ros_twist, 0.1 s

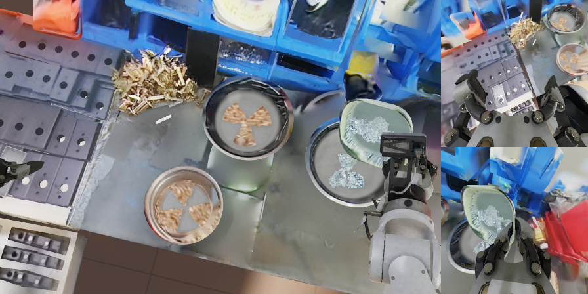R 537 -253 198, 94 -5 -34, 7 -94 33, 3. L 360 451 222, 75 -30 -59, -39 -92 -2, 121. Camera 191 26 1021, 30 7 -95, 24 -97 0

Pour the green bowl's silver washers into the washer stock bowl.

right_twist: {linear: {x: 0.004, y: 0.018, z: 0.010}, angular: {x: -0.52, y: -0.46, z: 0.22}}
right_gripper: {position: 0.000}
left_twist: {linear: {x: 0.000, y: 0.000, z: 0.000}, angular: {x: 0.00, y: 0.00, z: 0.00}}
left_gripper: {position: 0.121}
